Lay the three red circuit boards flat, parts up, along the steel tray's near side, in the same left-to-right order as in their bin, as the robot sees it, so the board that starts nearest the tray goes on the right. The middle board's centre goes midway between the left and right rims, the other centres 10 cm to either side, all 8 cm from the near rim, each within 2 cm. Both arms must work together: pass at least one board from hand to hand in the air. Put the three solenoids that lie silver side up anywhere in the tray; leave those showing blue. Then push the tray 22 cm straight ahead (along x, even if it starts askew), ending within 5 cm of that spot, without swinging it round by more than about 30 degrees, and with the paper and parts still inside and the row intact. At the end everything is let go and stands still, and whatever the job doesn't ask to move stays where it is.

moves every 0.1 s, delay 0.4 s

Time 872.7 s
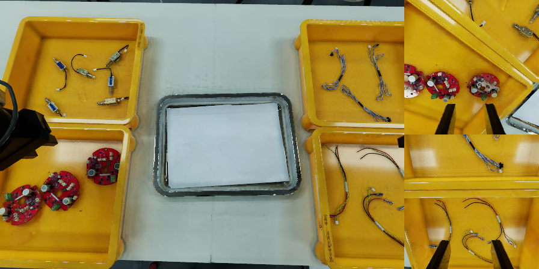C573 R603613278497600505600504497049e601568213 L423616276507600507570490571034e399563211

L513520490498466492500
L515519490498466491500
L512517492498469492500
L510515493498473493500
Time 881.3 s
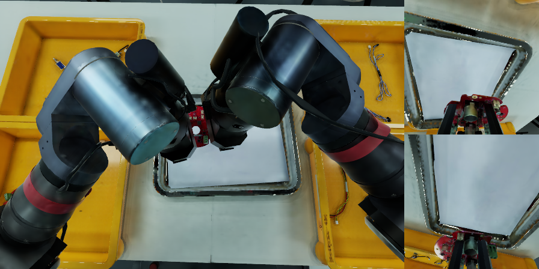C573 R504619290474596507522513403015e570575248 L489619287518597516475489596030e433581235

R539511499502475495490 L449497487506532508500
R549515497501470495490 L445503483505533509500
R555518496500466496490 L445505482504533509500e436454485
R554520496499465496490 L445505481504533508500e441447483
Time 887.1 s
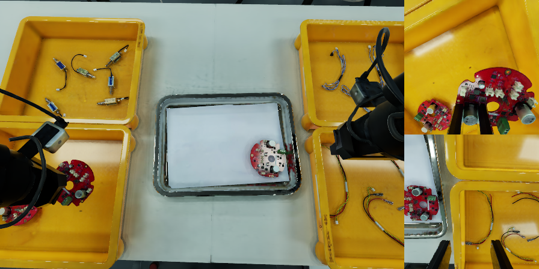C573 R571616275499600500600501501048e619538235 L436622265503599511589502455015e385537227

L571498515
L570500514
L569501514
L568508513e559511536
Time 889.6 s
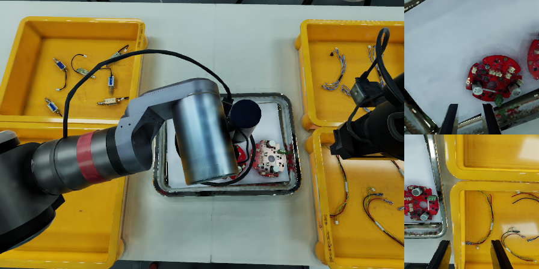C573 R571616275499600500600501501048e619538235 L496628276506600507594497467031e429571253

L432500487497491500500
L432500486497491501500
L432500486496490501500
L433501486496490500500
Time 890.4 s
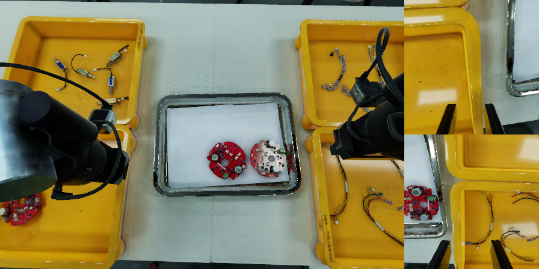C573 R571616275499600500600501501048e619538235 L446625267507600500599493493033e389547234

L431504486497492502500e494457491
L440509486496491502500
L446511488496490502500
L468512492497492501500
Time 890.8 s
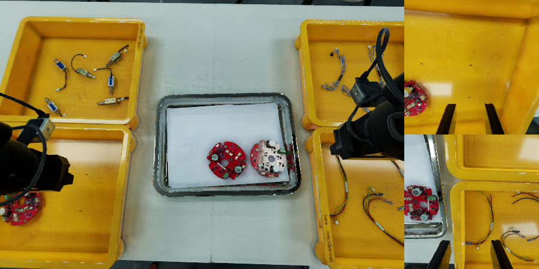C573 R571616275499600500600501501048e619538235 L419625262508600496600492505033e379526227

L482513496497493501500
L497508498498496500500
L499502500
hold
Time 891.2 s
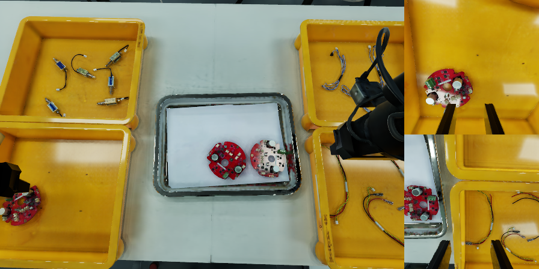C573 R571616275499600500600501501048e619538235 L398630258506600492598495518033e378517224

hold
hold
L500508499
L500515499
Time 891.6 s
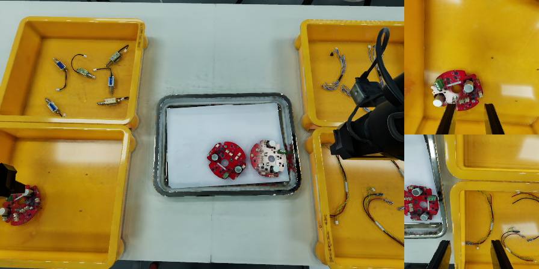C573 R571616275499600500600501501048e619538235 L397631258507599491598495522033e378521223

L501522499
L501526500
L501523500
L501516501
L500508501500501500467
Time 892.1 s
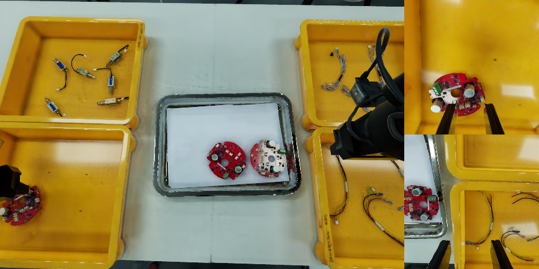C573 R571616275499600500600501501048e619538235 L397637257506599491598496521033e379526222

L500503500500501500467
L500500500500500500480
L500500500500500500485
L500500500500500500485
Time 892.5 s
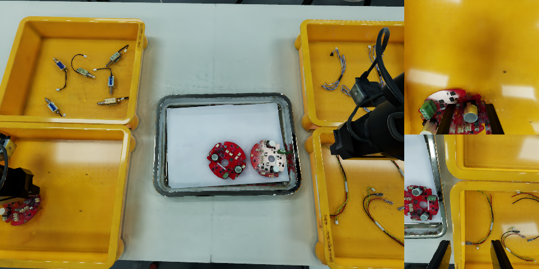C573 R571616275499600500600501501048e619538235 L397644257507599491598495521020e381533221

L500500500500500500485
L500495500
L500490500
L499480500
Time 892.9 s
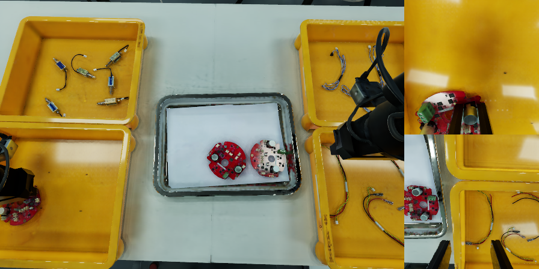C573 R571616275499600500600501501048e619538235 L397644257507599491598495521015e380532221

L499472500
L498477500
L498485500
L499492499
L499497500
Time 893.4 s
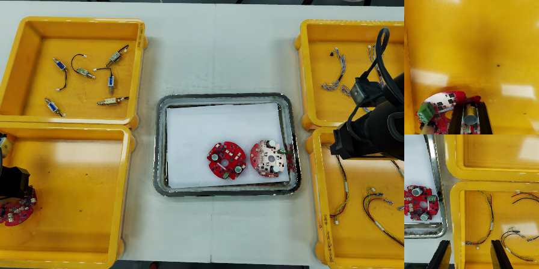C573 R571616275499600500600501501048e619538235 L398637257507599491598495521015e379527222

hold
hold
hold
L500493500
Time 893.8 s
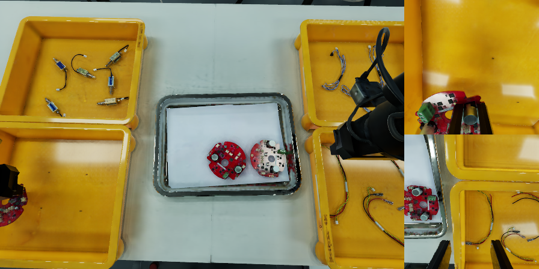C573 R571616275499600500600501501048e619538235 L397633257507599491598495521015e378521223

L500485500
L515477505
L530474509
L548480514
L559488519
L568494521
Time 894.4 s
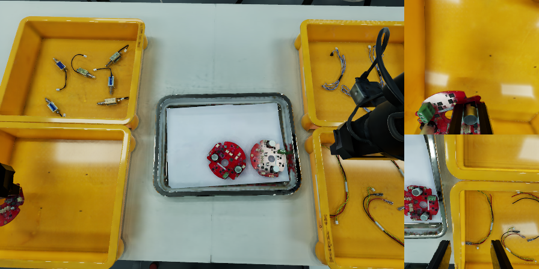C573 R571616275499600500600501501048e619538235 L402626258507599490597495522015e378519225

L569497522
L569498522
L569499521
L569499521
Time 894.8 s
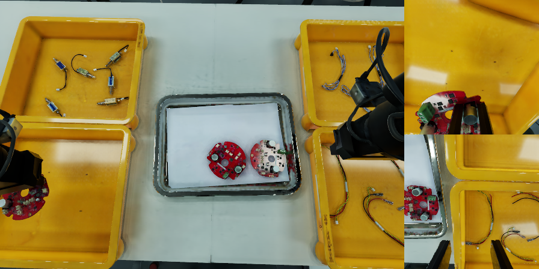C573 R571616275499600500600501501048e619538235 L422622263505599490597497522015e381527229

L568499520e546547537
L568500520e550537538
L568501520
L565508520
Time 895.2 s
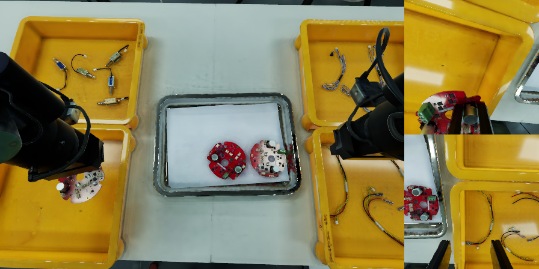C573 R571616275499600500600501501048e619538235 L452622272506599490597496522015e395552242

L565515519
L552529513
L540540510e539508511
L519539504e522506503
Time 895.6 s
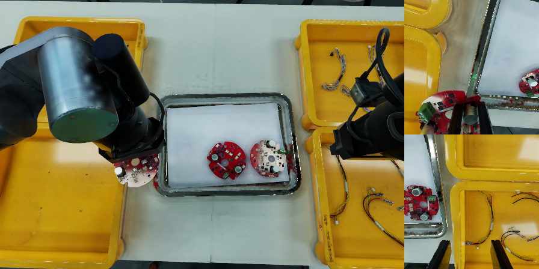C573 R571616275499600500600501501048e619538235 L476623279507599491598495522015e413563254

L506531502
L500521500500500500514
L500513499500500500514
L501506500500500500512
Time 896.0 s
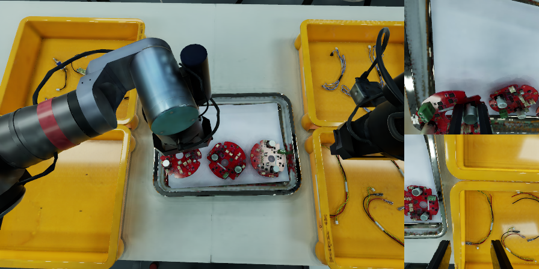C573 R571616275499600500600501501048e619538235 L493639283507599491598495521015e430569259

L500502499
hold
hold
L500494500
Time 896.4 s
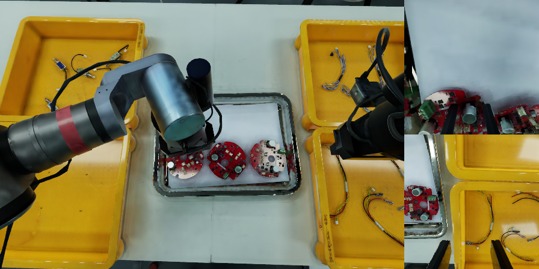C573 R571616275499600500600501501048e619538235 L493643283507599491598495521027e432570258

L500487500
L493474506503495504500
L486464512505489507500
L471465525507487508500
L458471534508487508500
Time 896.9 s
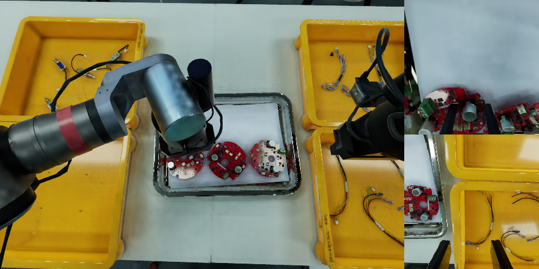C573 R571616275499600500600501501048e619538235 L493640283506599491597496523027e431569259

L450482538508488508500
L449489539507490506500e473477509
L446495539506490506500e473477508
L445497540506489506500
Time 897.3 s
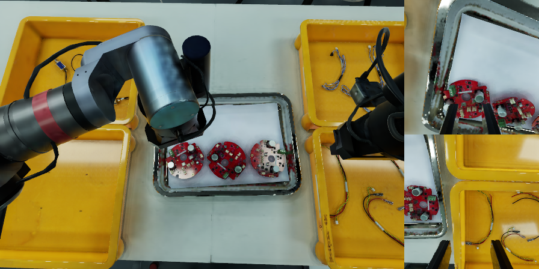C573 R571616275499600500600501501048e619538235 L482628291497600499592503538027e426565262

L447499538507489506500
L446498539508489506500
L446499539507490505500
L446499539506491505500
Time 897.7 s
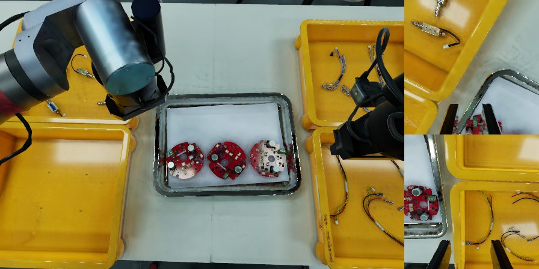C573 R571616275499600500600501501048e619538235 L461626307488599507585507552027e416558264

L446502539507491505500
L447504539508490504500
L454509532508489504500
L461513528509489505500
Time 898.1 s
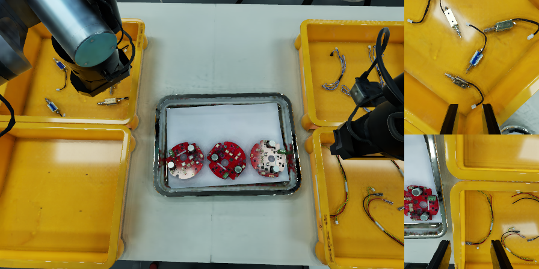C573 R571616275499600500600501501048e619538235 L439626323479597514577507564027e412553265

L479514516507492504500
L491512507505494503500
L498508503503497501500
L499503500
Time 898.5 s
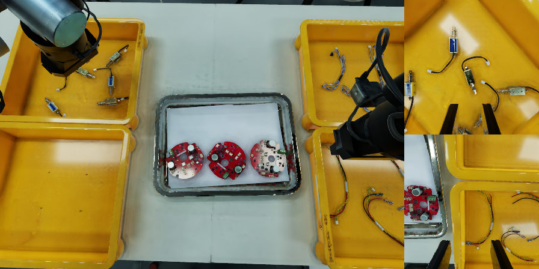C573 R571616275499600500600501501048e619538235 L419630338469592523565503576027e412552266

hold
hold
hold
L500508500500499500500
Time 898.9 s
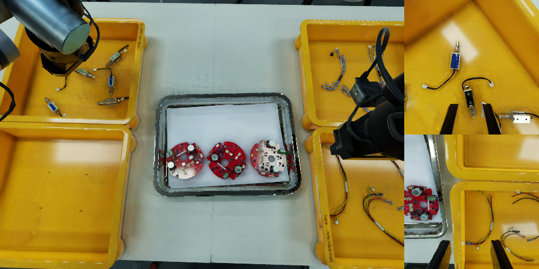C573 R571616275499600500600501501048e619538235 L417633339467591525562501579027e415554267

L500515500500498500500
L501523500500498500500
L500526501500498500500
L500522500
L500515502
L500507502500500500472
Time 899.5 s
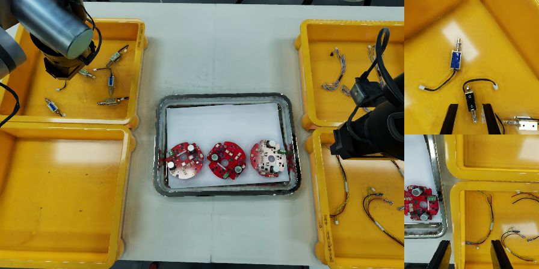C573 R571616275499600500600501501048e619538235 L417638339467591524560500580027e418556267

L501501501500500500472
L501499502500500500485
L501499501500500500488
L501500501500500500488
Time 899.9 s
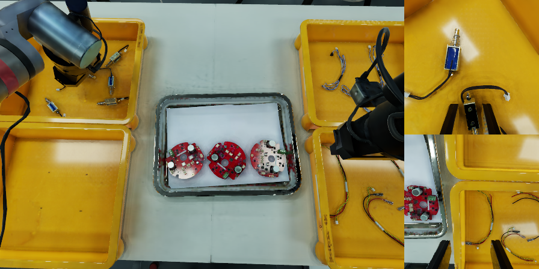C573 R571616275499600500600501501048e619538235 L416645339466591523559501581015e423558268

L501500501500500500488
L502495500
L503489499
L501480497
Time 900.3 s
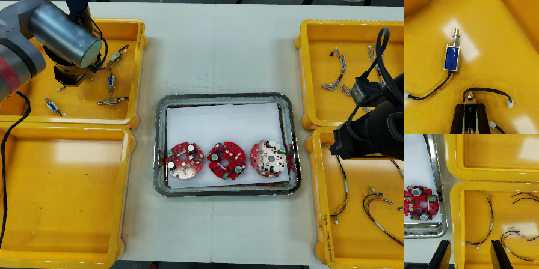C573 R571616275499600500600501501048e619538235 L416645339466591523558501581012e423558268

L501473496
L501478498
L500486498
L499494498
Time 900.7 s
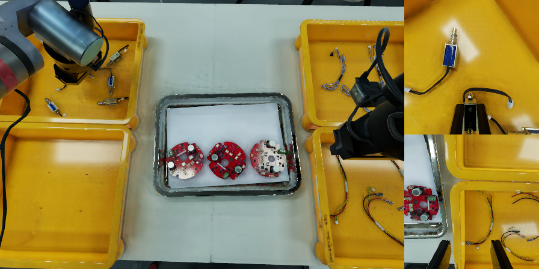C573 R571616275499600500600501501048e619538235 L418641339466591523559501581013e421557268

L498498500
L498500499
hold
hold
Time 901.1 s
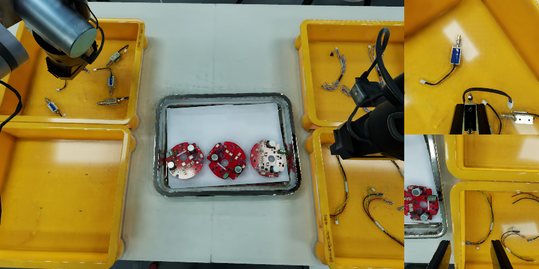C573 R571616275499600500600501501048e619538235 L419634338466591524559501581013e416555267

L498500500
hold
hold
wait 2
L501493499
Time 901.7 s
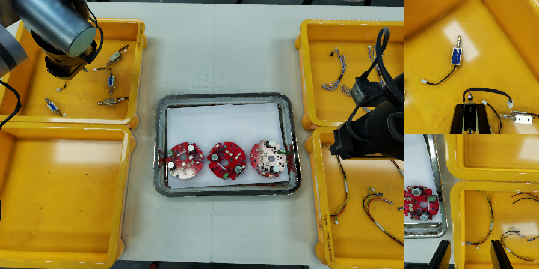C573 R571616275499600500600501501048e619538235 L418634338466591523559501581013e415554267

L502486498
L517481490
L532480481
L548487474
L554493469
L562499466
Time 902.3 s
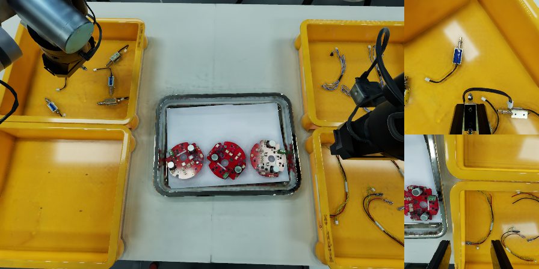C573 R571616275499600500600501501048e619538235 L421629336466591523558501582013e415554266

L561500467
L561502466
L561502467
L562507468
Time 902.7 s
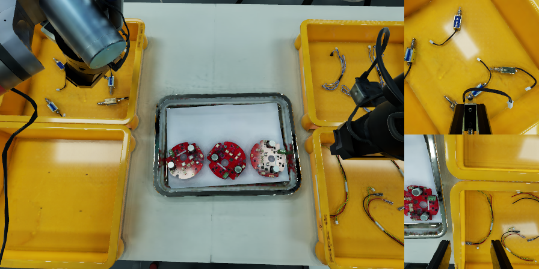C573 R571616275499600500600501501048e619538235 L442625324466591523557501582013e418558265

L561511469
L551525473
L541536478
L521537486
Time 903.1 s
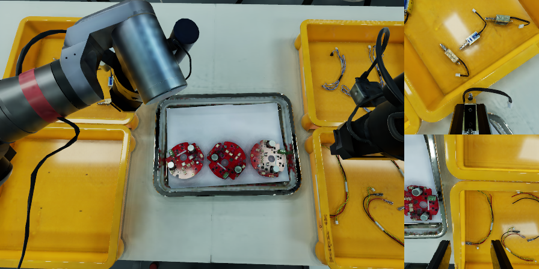C573 R571616275499600500600501501048e619538235 L467626310466591523558501582012e431564264

L508532494e511502498
L500521499500500500514e504498502
L501511500500501500514
L501504500501501500512
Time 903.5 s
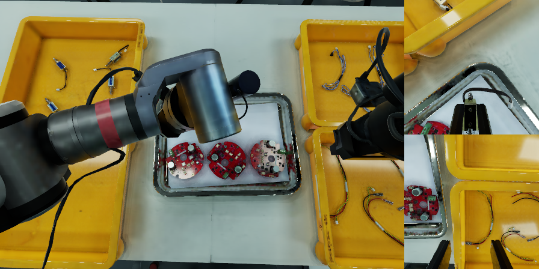C573 R571616275499600500600501501048e619538235 L483638301467591523559501581013e444569262

L502501500
hold
hold
hold
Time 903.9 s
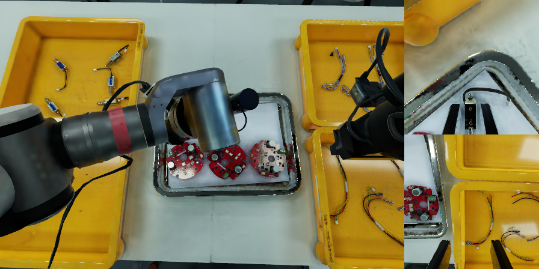C573 R571616275499600500600501501048e619538235 L483644301466591523558501581025e446570262

hold
hold
hold
hold
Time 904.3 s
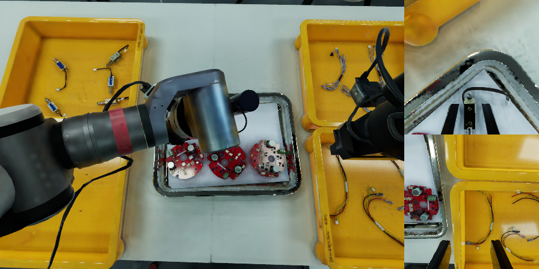C573 R571616275499600500600501501048e619538235 L483644301466591524559500581025e446570262

hold
L501493499
L502486498
L501476501498511498500
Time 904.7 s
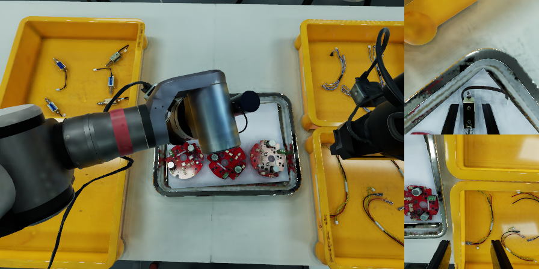C573 R571616275499600500600501501048e619538235 L483644301466591524559500581025e446570262

L499469503497522496500
L487468514498529495506
L478470522499532495506e445470514
L463475535502532496500e439463509
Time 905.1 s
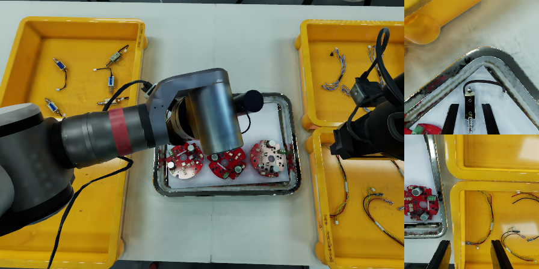C573 R571616275499600500600501501048e619538235 L484639300469592525565501576025e441568263

L455481542504532497500
L447490546505528499500
L447494546506526499500
L446498547506523499500
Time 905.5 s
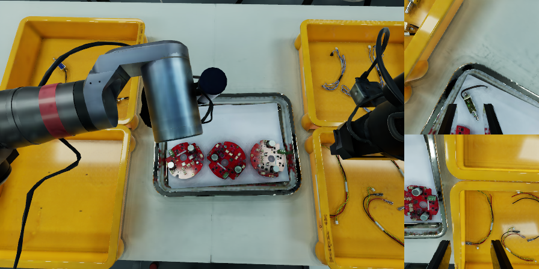C573 R571616275499600500600501501048e619538235 L478628308491594533592496538031e423558266

L446500548506521499500
L452504545508522500500
L469502528506513501500e495497497
L477505520504511500500e500501499
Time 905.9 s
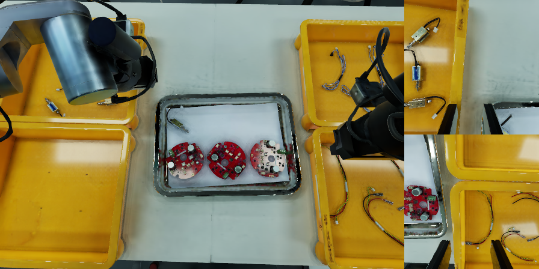C573 R571616275499600500600501501048e619538235 L458626327509591540600492496031e405546265

L482504520505513499500
L481507520508513500500
L492505512506510500500
L494509508504510500500
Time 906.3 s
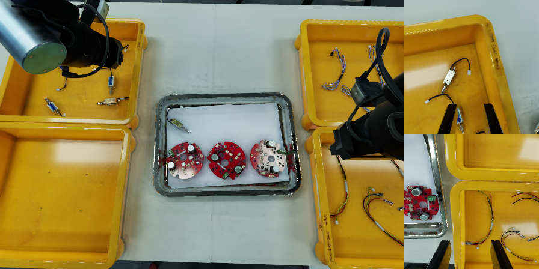C573 R571616275499600500600501501048e619538235 L445627340521588544595493469031e402541264

L495507509505511500500
L496507507505507499500
L499506504504506499500
L501504501502504500500
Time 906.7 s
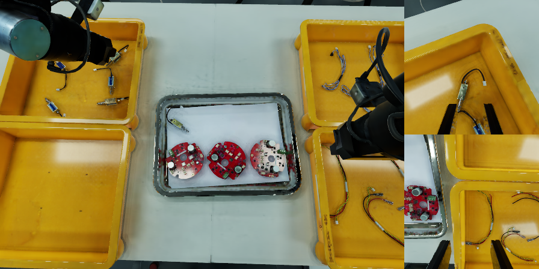C573 R571616275499600500600501501048e619538235 L439630346528584547587498451031e403543265

hold
hold
hold
L501507502499498500500
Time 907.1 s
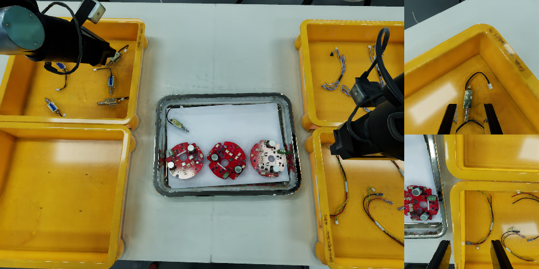C573 R571616275499600500600501501048e619538235 L438632349533581549582501443031e406547265

L501515504497495501500
L502522506496494503500
L502526508496495503500
L503522506497497501500
L504515505
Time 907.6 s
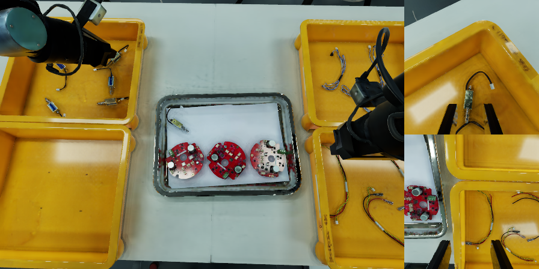C573 R571616275499600500600501501048e619538235 L438636349531582548584500446031e409549266

L502506504500499500469
L502501502500499500469
L499499501501500500482
L499499501500500500488
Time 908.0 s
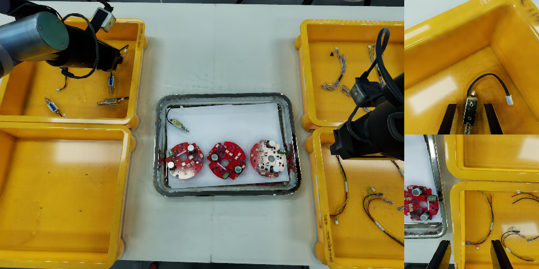C573 R571616275499600500600501501048e619538235 L439645351526585546587500450024e419554269

L498499500500500500488
L499499501500500500488
L499494499
L498489498
